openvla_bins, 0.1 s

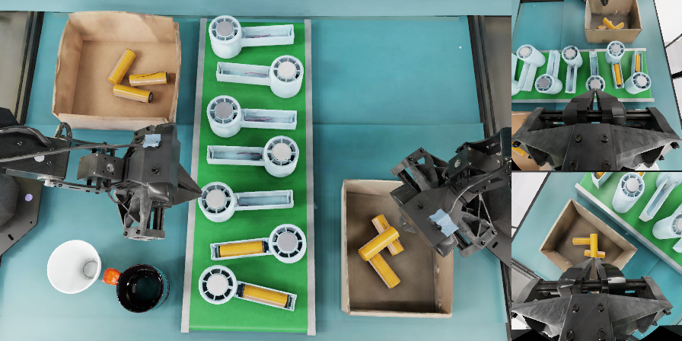R 232 79 679, -31 48 82, -58 -78 24, 0. L -94 33 668, 67 22 71, -2 96 -28, 0. Camera 781, -1 -27 -96

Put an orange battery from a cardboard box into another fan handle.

123 134 131 128 128 126 149 128 128 128 128 128 128 1
